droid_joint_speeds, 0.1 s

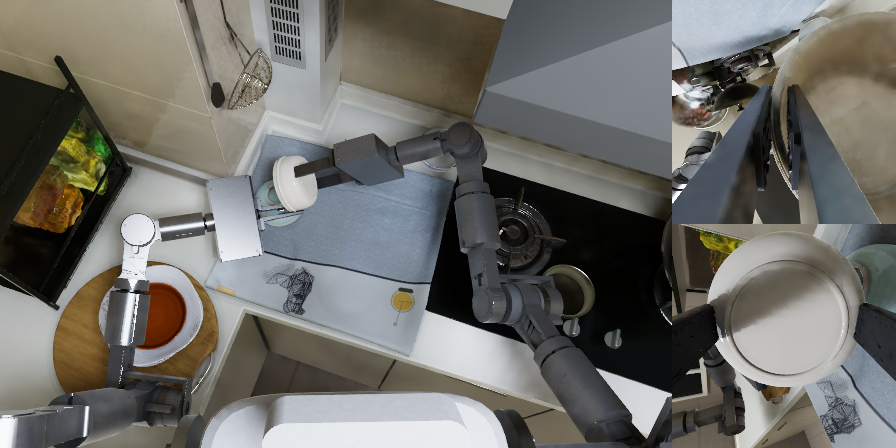R joints 148 -102 -77 -37 46 91 -6, 586 49 178, -1 89 -45, 18 -44 -88, 87. L joints -102 -97 97 -94 -67 74 -92, 532 81 137, 24 -95 -18, 93 17 33, 7. Camera 12 32 1244, 40 -3 -92, -2 -100 2

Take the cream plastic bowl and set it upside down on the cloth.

[-0.08, 0.00, 0.02, -0.12, 0.02, -0.03, 0.06, 0.15, 0.00, 0.00, 0.00, 0.00, 0.00, 0.00, 0.00, 1.00]
